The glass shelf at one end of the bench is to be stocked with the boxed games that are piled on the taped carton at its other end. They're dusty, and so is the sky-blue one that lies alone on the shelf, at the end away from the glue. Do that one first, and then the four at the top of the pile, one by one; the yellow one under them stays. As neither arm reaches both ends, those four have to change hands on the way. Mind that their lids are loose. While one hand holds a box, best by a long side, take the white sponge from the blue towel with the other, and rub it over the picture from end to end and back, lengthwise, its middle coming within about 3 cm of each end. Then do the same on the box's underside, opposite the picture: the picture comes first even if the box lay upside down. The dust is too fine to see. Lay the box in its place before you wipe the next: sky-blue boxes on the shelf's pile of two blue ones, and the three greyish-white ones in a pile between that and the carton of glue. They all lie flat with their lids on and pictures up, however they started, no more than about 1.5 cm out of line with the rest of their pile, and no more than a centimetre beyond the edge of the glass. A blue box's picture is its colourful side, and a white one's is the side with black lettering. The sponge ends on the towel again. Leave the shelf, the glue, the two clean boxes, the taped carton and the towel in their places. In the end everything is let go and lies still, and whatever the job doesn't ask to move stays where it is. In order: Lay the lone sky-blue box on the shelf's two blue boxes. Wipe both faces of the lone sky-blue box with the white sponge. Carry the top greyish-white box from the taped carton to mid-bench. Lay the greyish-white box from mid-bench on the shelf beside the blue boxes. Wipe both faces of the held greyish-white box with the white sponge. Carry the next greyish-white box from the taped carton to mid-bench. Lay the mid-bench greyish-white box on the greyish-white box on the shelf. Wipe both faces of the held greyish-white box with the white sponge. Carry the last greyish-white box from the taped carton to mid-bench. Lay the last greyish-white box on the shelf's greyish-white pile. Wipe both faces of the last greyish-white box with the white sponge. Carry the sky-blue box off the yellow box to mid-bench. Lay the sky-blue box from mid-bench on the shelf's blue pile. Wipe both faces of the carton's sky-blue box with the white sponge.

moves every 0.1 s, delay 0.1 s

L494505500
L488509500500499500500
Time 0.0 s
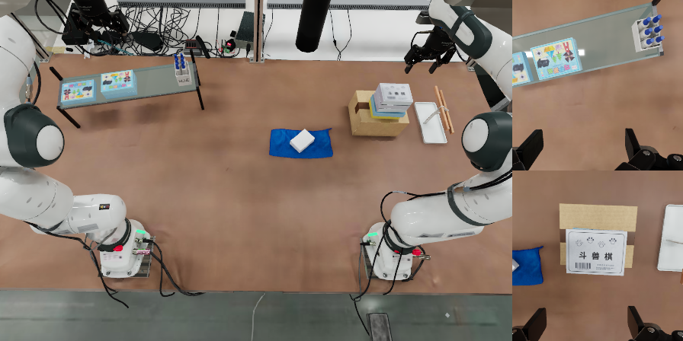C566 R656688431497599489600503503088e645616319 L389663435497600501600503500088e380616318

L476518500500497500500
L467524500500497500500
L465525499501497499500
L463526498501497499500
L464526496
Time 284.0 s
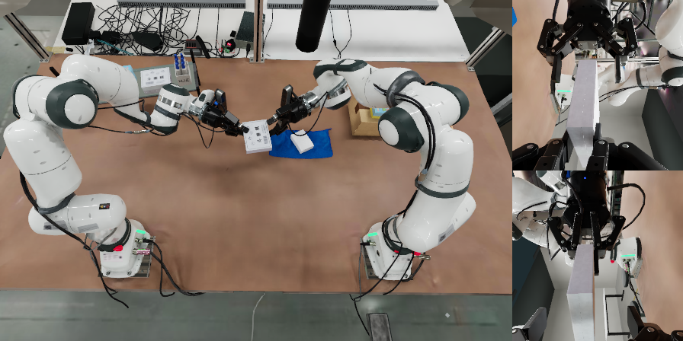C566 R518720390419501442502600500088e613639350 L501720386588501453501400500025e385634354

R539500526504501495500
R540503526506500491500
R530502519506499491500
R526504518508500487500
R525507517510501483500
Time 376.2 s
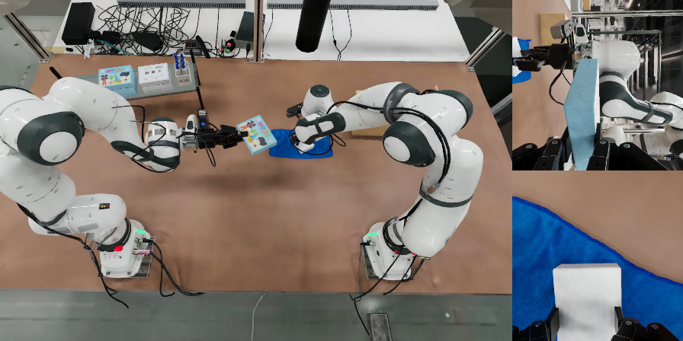C566 R564780412500600500589500546059e608632338 L501719383600500508500400500026e389619328

R501499499500500500460
R501499499500500500460
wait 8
R500493500
R500486500
R499468499
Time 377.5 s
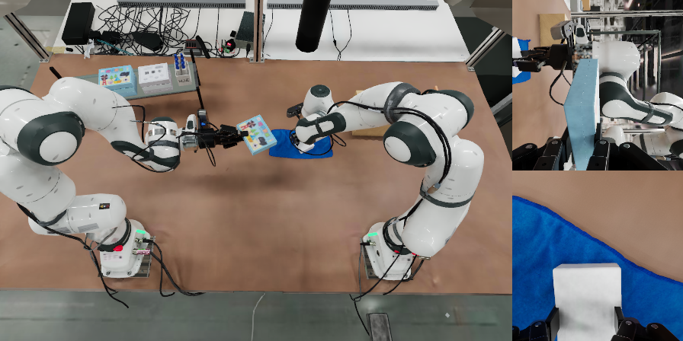C566 R565779412499600500589501546059e609631337 L501719383600500508500400500026e389619328

R499451497
R499435495
R499424494
R499420493
R498420492501501497490
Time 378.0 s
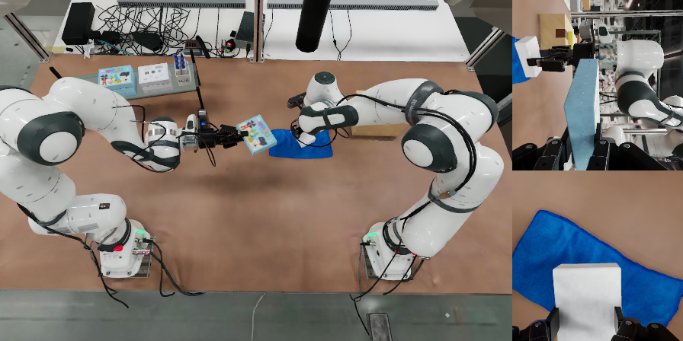C566 R562761411497600499588503547059e616624330 L501719383600500508500400500026e389619328

R498422493501502497490
R497424495501502496490
R496425498502502496490
R495425499502502496490
R491427497502502496490
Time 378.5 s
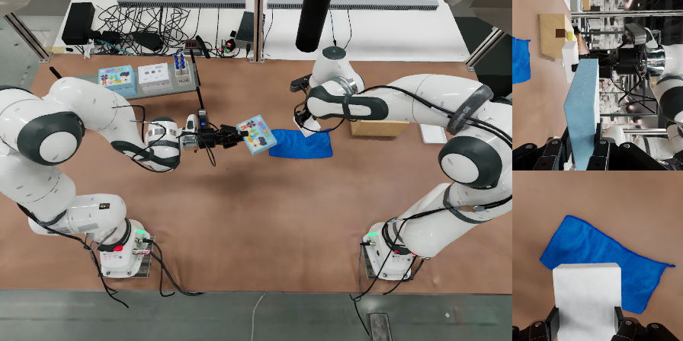C566 R561732407496600498588504547059e628617318 L501719383600500508500400500026e389619328

R487428494502502496490
R478434487502502496490
R470440481502503495490
R466457477502503495490
R464471476503503495490
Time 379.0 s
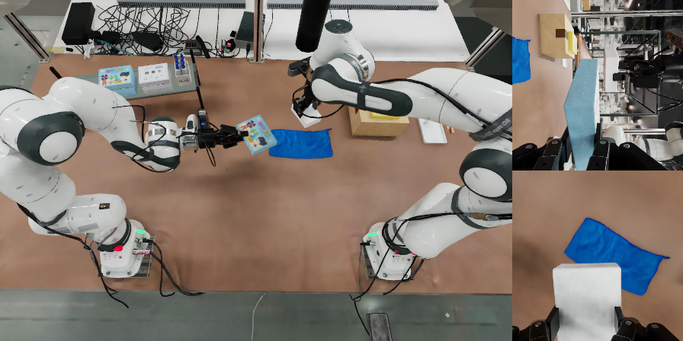C566 R554706400496600498588505548059e633615311 L501719383600500508500400500026e389619328

R466482478503503495490
R467491478503503495490
R467495478502503495490
R465497478502503496490
R474499488502503496490
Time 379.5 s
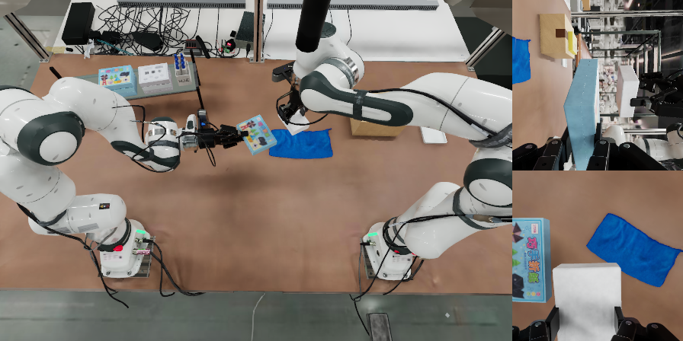C566 R540700387496600498587505549059e632614309 L501719383600500508500400500026e389619328

R472502488502503496490
R469504487502504496490
R464506484502504496490
R469506490502504496490
R472511493502503496490
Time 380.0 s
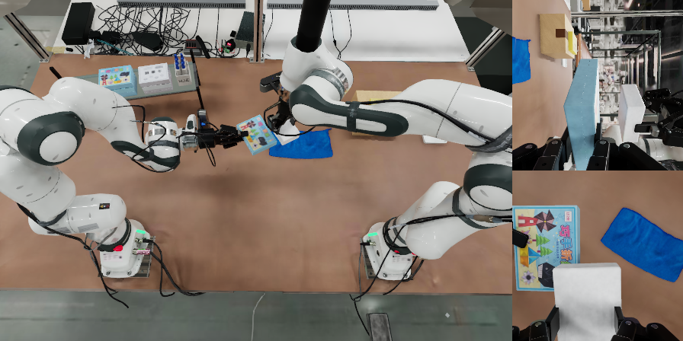C566 R531700377497600498587504549059e630615308 L501719383600500508500400500026e389619328

R475515497503503496490
R477517499503503497490
R478515501503503497490
R482516505503503498490
R486515508503504498490
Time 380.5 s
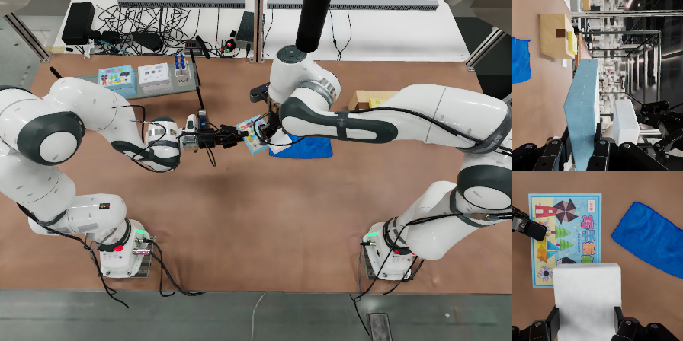C566 R525704372498600497587503549059e627615309 L501719383600500508500400500026e389619328

R488515510504504498490
R490515509504504498490
R491515508504503498490
R492514507504503498490
R493513508504503498490
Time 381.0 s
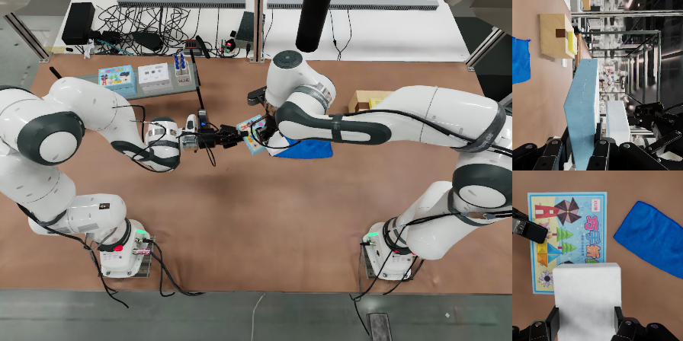C566 R524708372498600497587503548059e625616310 L501719383600500508500400500026e389619328

R493513508504503498490
R493510509503503498490
R493509509503503498490
R493507509503503498490
R493506509504503498490
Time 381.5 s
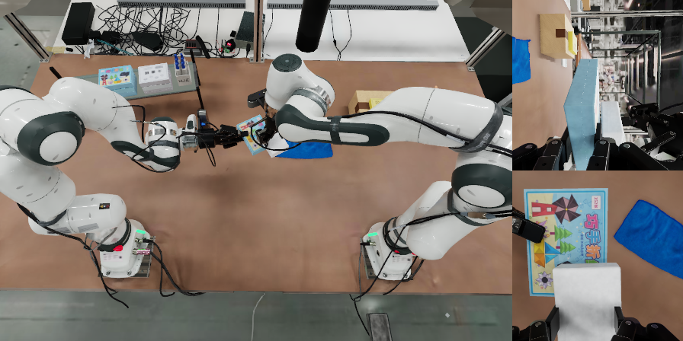C566 R524710372498600497587503548059e624616310 L501719383600500508500400500026e389619328

R493505509504503498490
R493505509504503498490
R493506509504503498490
R493506509504503498490
R493506509503503498490
R493505509503503498490
R493505509503503498490
R493505509503503498490
R493505509503503498490
R493505509503503498490
R493505508503502498490
R493503506502501498490
R494501504
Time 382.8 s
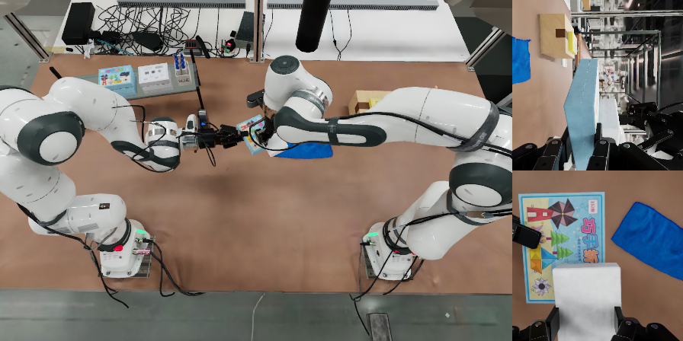C566 R523712373499600499588501547059e624616311 L501719383600500508500400500026e389619328

R496499503
R498498502
R499498501
hold
hold
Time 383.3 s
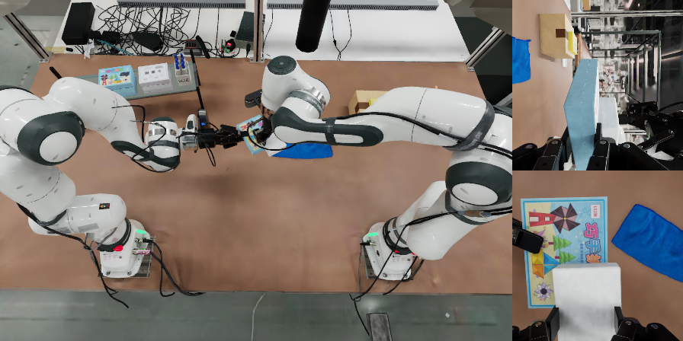C566 R522712374499600500589501547059e622617312 L501719383600500508500400500026e389619328

hold
R499500502
R498501504
R494501511500501500490
R491501518
R488501527
R486502534
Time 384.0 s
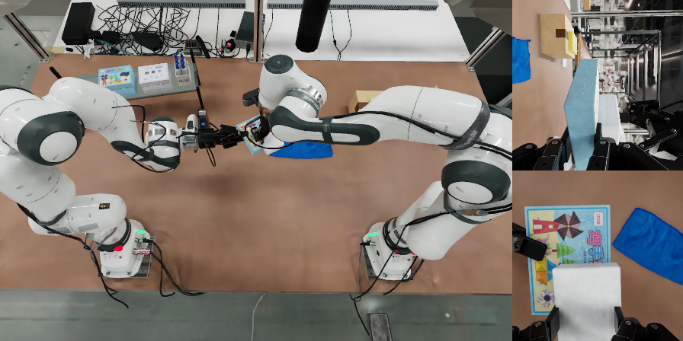C566 R520712376499600500589501546059e620618313 L501719383600500508500400500026e389619328

R485502539
R484502541
R484502541
R483502541
R484502540
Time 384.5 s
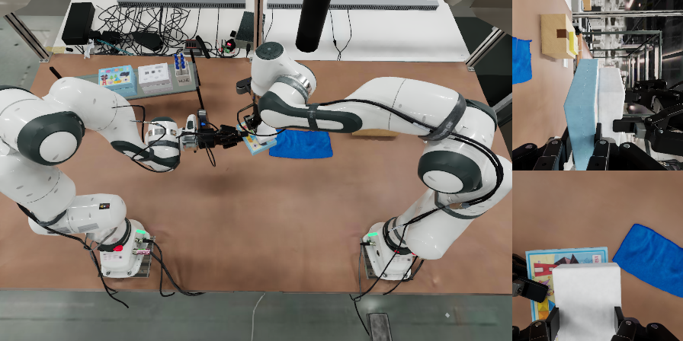C566 R514712388499600501590501544059e612622320 L501719383600500508500400500026e389619328

R484502539
R487502534
R489501529
R495501518
R500500508
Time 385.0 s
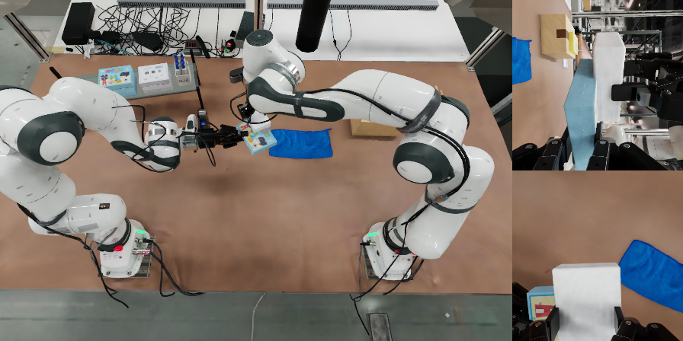C566 R508712399499600500590500543059e605628327 L501719383600500508500400500026e389619328

R507500495
R514499485
R519499476
R525499467
R528499460
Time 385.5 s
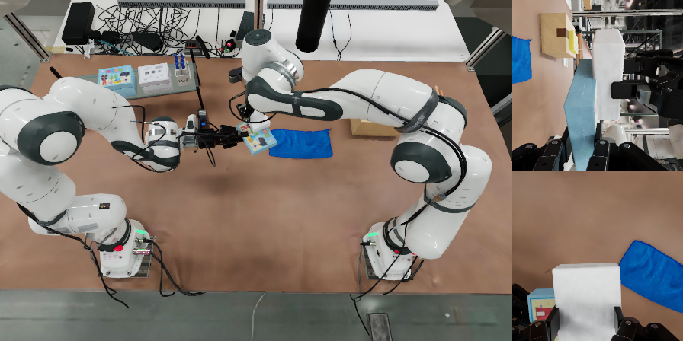C566 R509713398500600500590500544059e605628326 L501719383600501507501400500026e389619328

R531499457
R531499456
R530500460
R526501467
R523502472
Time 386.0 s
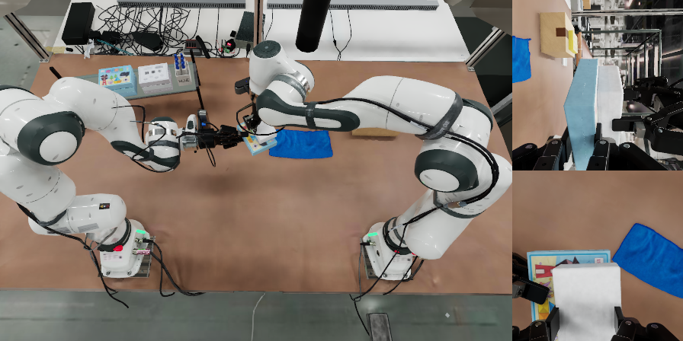C566 R515712385500600499589500546059e613622320 L501719383600500507500400500026e389619328

R520502477
R518502480
R516501482
R515501484
R513500487
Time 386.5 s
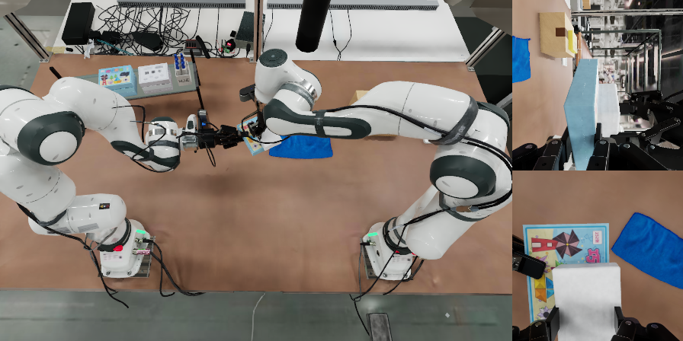C566 R518712379501600499589500546059e617619315 L501719383600500507500400500026e389619328

R513500487
R513500486
R512500486
R511500488
R510500490
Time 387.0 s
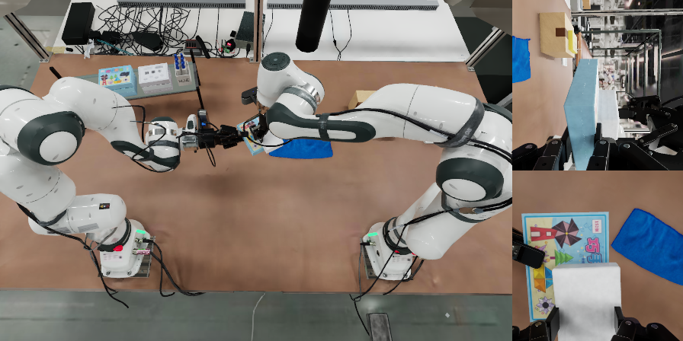C566 R520712377501600499589500546059e619618314 L501719383600500507500400500026e389619328

R509500493
R509500494
R508500495
R507500495
R506500496
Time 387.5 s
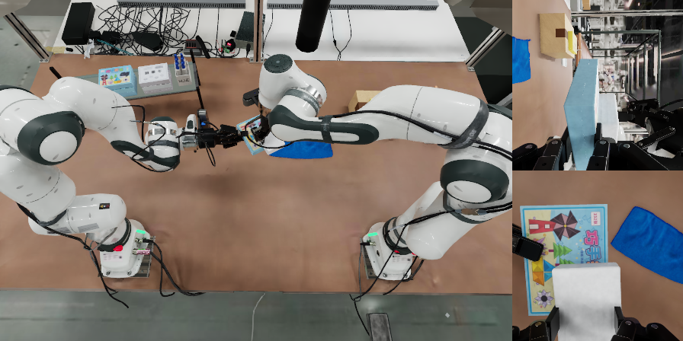C566 R521712375500600500589500546059e621617313 L501719383600500508500400500026e389619328

R505500496
R505500496
R505500496
R505500497
R504500497
R504500497
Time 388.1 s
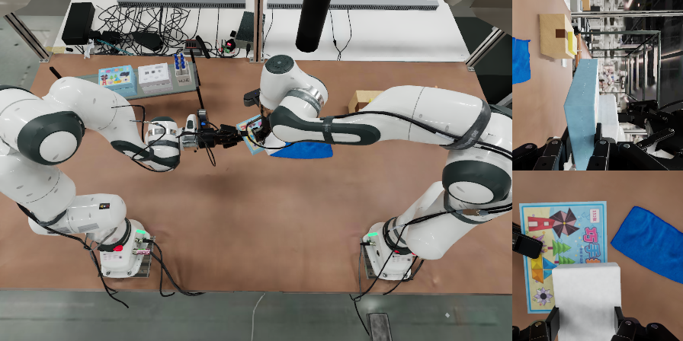C566 R521712375500600500589500546059e621617312 L501719383600500508500400500026e389619328

R503500498
R503500498
R503500498
R503500498
R503500498
R503500498
R503500498
R502500498
hold
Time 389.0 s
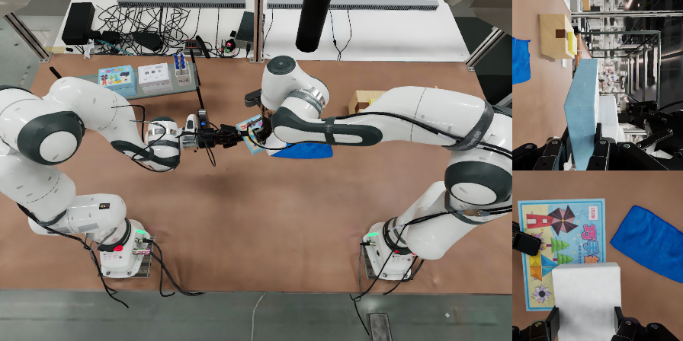C566 R522712374500600500589500546059e622617312 L501719383600500508500400500026e389619328

hold
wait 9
R499485500
R499470500
R499466500
R500457499499502499490
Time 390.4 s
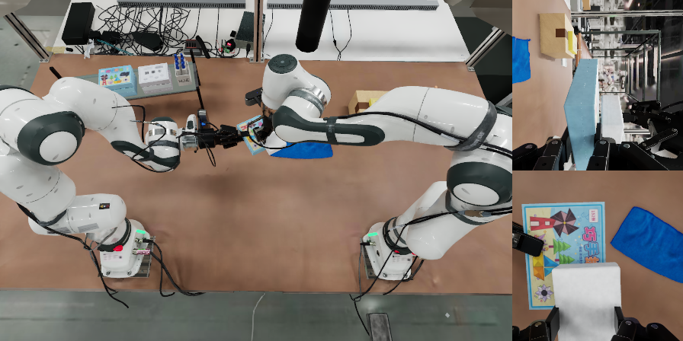C566 R522708375499600501589501546059e623616311 L501719383600500508500400500026e389619328

R500453498499503499490
R500454498499504498490
R498457497499507498490 L499500500489500499490
R496462497499510498490 L499500500478500498490
R494472497499512499490 L499500500457500496490
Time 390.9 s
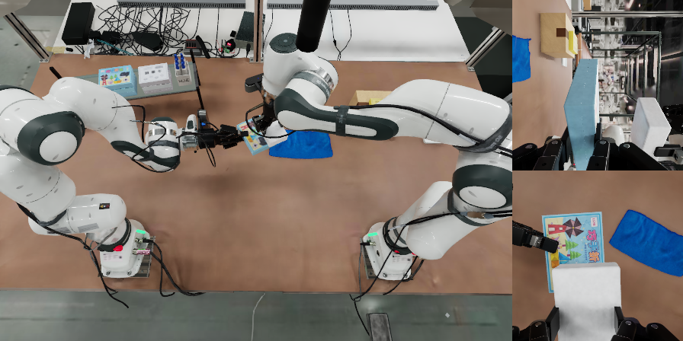C566 R521693374499600501591501541059e625616310 L501719383600500508500400505026e389619328

R494481498499513499490 L500500500441500495490
R494490498499514498490 L499500500430500494490
R494496497498514498490 L499500501426500494490
R492499497498514498490 L498501503424500494490
R491500498498514498490 L497501503423500494490
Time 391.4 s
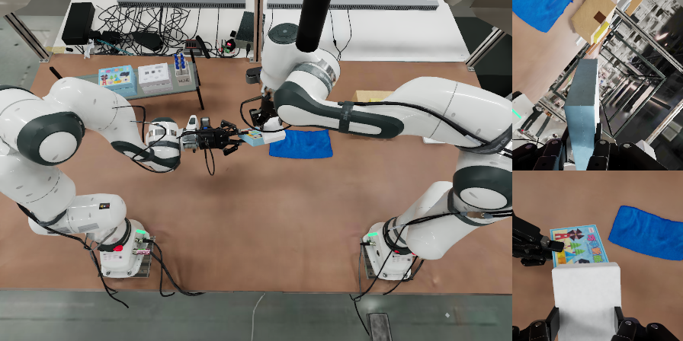C566 R520687372498600501597502525059e624616310 L502719382600499507494431572026e389619328

R490501498498514498490 L497502504423500494490
R490501498499514498490 L497502503423500494490
R489501498499514498490 L497503503422500494490
R489500498499513498490 L498503502422500493490
R489500498499513497490 L498503502422500493490
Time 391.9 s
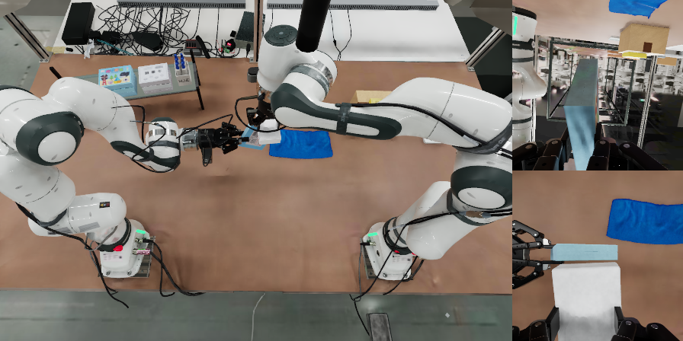C566 R517687370497600501600502507059e623616310 L502718382600500508492522597026e389619328

R489500498499513497490 L498504502422500493490
R489503498499514497490 L498504503422500493490
R489506498499514497490 L498504503422500493490
R490517498499514497490 L498503503435500494490
R490527499499513498490 L498503503447500495490
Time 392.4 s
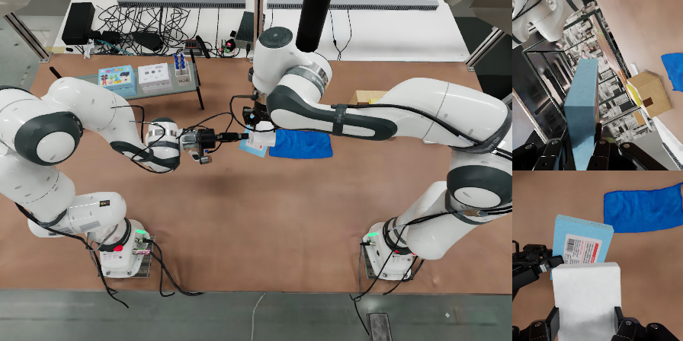C566 R515688368498600500599502487059e621617311 L501718382600500508498596528026e388619328

R489538499500513498490 L498504503467500497490
R489544499500512498490 L498504503481500498490
R492541499501510498490 L498503503491500499490
R494535499501507498490 L499503503494500499490
R496529500501505499490 L499502504496500499490
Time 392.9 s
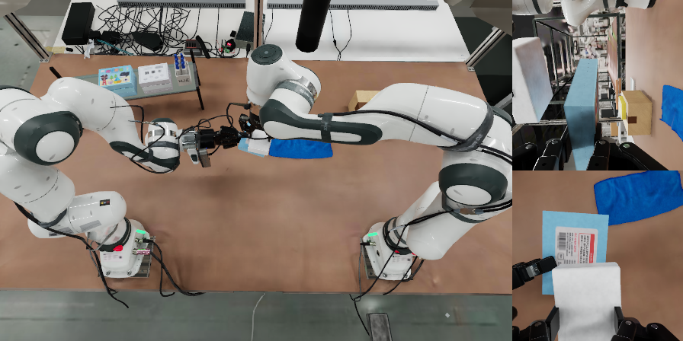C566 R512700367499600499596501474059e618618312 L501719382600500508500600503026e388619328

R497523501501504499490 L499502504496500499490
R498520502502503499490 L499502504497500500490
R498516502 L499501504497500500490
R498515502 L499501504
R498514502 L499501504
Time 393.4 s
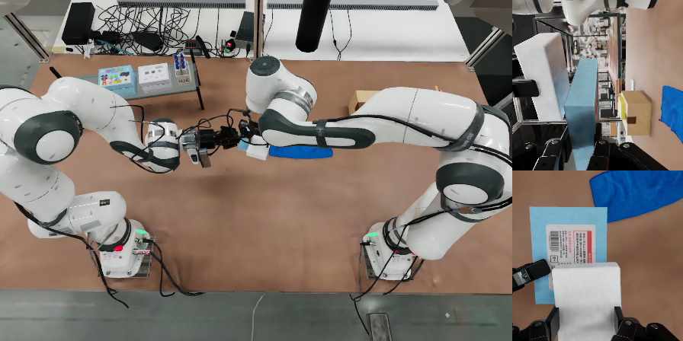C566 R511707367499600499595501469059e617618313 L501719382600500508500600502026e388619328

R498514502 L499501504
R498513503 L499501504
R498512503 L500501503
R498511503 L500501502
R498509503
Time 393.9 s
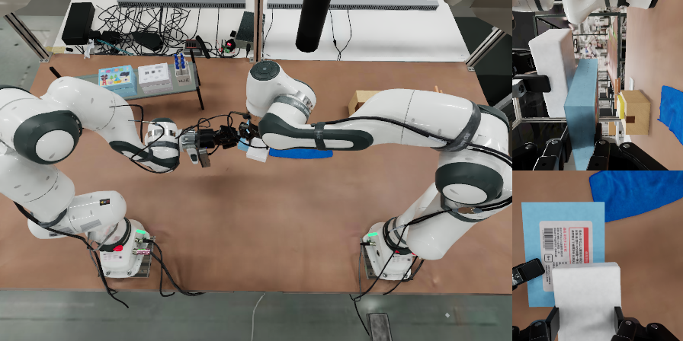C566 R511710367498600499595501469059e617618313 L501719382600500509500600500026e388619328

R498507503
R498506503
R498505503
R498504503
R499503504
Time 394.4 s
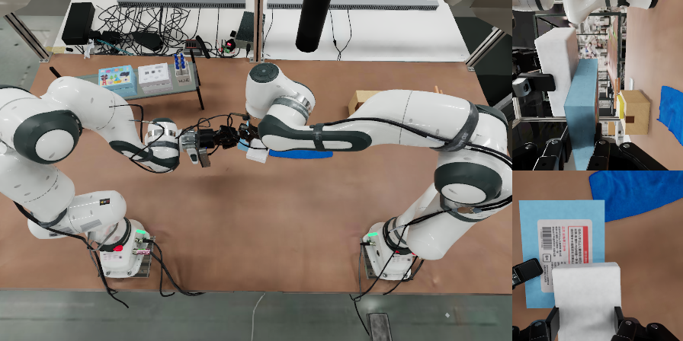C566 R511712366499600499595501469059e617619313 L501719382600500509500600500026e388619329

R499501504
R500499504
R500499504
R500499503
R500499503
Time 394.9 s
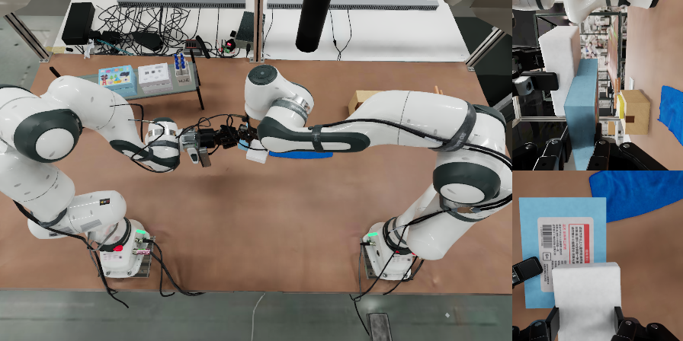C566 R511712367499600500595501469059e616619314 L501719383600500509500600499026e388620329

R500499503
R500499503
R500499503
R500499503
R499499503
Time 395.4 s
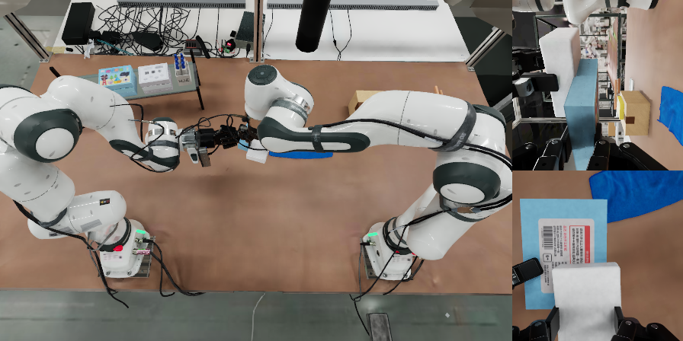C566 R511712367500600500595500469059e616619314 L501719383600500508500600500026e387620329

R499499502
R499499502
R499499502
R498500502500501500490
R498500502
R498501506499502500490
R499502511499503500490
R503502520
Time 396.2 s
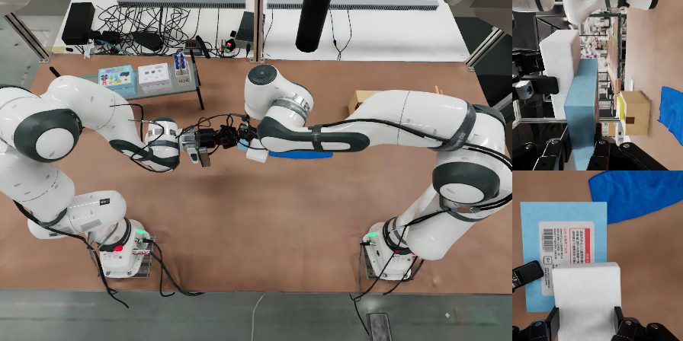C566 R511712368500600501595501468059e616619314 L501719383600500508500600500026e387620329

R507502527
R510501532
R512501535
R513501536
R513502537
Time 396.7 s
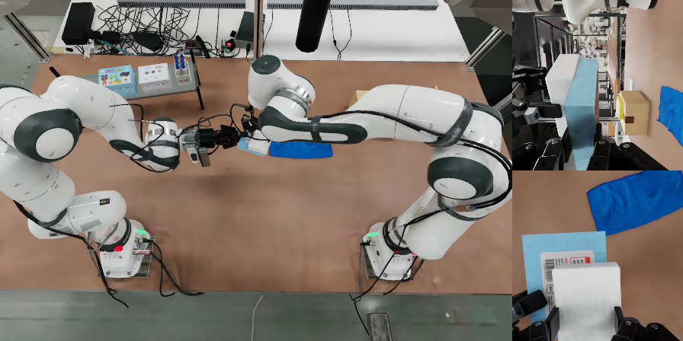C566 R514712377499600501593501464059e615620316 L501719383600500509500600500026e387620330

R513502536
R513502535498497499490
R513502533498497499490
R513501531498498499490
R510501523498498499490
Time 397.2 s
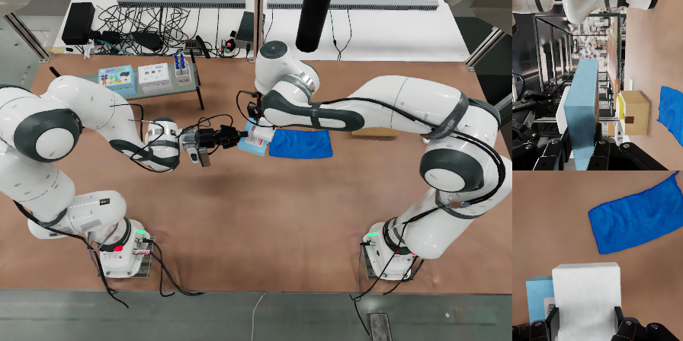C566 R518713390499600502593501464059e614621320 L501719383600500509500600500026e387620330

R508501517498498499490
R504501504498497499490
R501501495498497499490
R498501484498497499490
R496501474498497499490
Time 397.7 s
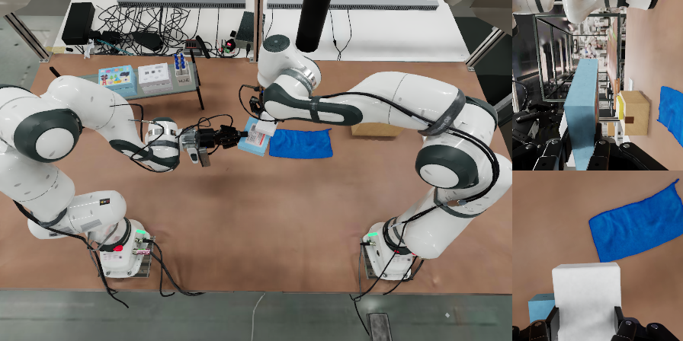C566 R520713395499600502593502464059e614622321 L501719383600500508500600500026e387620330

R493501465498497499490
R494501459
R495501456
R498500455 L500498501
R500500456 L500498502
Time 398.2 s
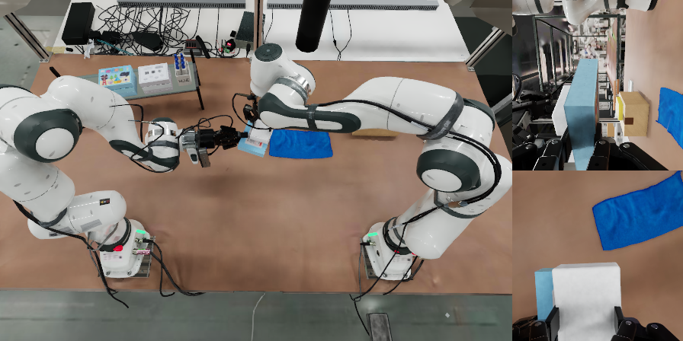C566 R514713386499600502594501466059e613622320 L501720382600501508499600500026e387620329

R501500459 L500498502
R503500466 L500498503
R504501472 L500498503
R505501476 L500499503
R506501478 L500499503
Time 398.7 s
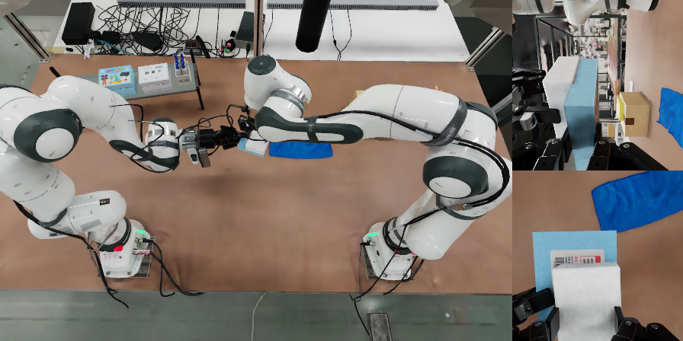C566 R510713375499600501594501466059e614621317 L501719382600500508500600500026e387620329

R506501479 L500499503
R506501481 L500499503
R507501484 L500499503
R507501484 L500499503
R507501484 L500499503
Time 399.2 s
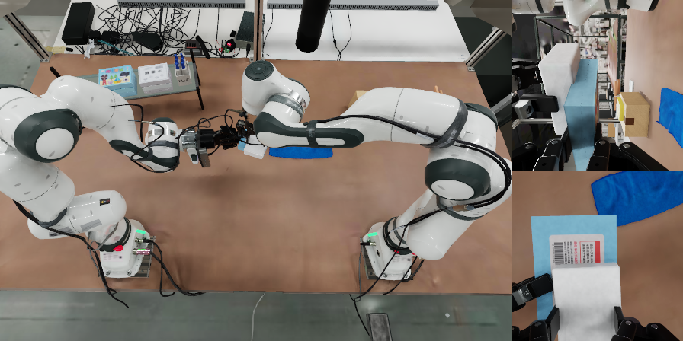C566 R509713371500600501594501466059e614620316 L501719382600500508500600500026e387620329

R507501484 L500499503
R508501486 L500499503
R508501488 L500499503
R509501490 L500499502
R509501490 L500500502
